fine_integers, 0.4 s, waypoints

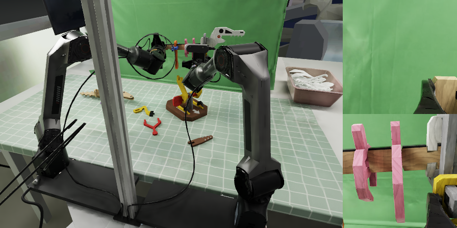R 495 -73 243, 100 3 5, 3 -100 5, 25. L 518 127 265, 96 27 -3, 0 10 100, 24. Camera -390 -207 531, 81 25 -54, 29 -96 0
49507,-7312,24317,21588,875,22616,2520,51799,12738,26487,10001,14642,13302,2358

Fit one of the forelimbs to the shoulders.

49822,-7194,24318,21580,974,22633,0,51837,12670,26416,10025,14640,13275,0
